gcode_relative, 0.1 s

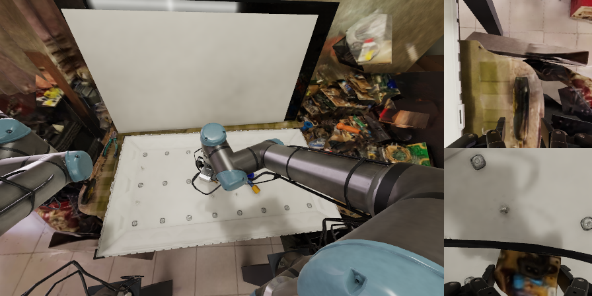R 407 -62 49, 7 -5 -100, 50 87 0, 78. L 415 457 80, 0 0 -100, 8 100 0, 48. Camera 69 2 751, 55 -14 -82, -15 -99 7

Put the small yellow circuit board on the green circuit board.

T1 G91 G1 X-0.1 Y-0.1 Z6.0 A0.0 B0.0 C0.0 S66.2
T2 G91 G1 X0.0 Y0.0 Z0.0 A0.0 B0.0 C0.0 S47.7
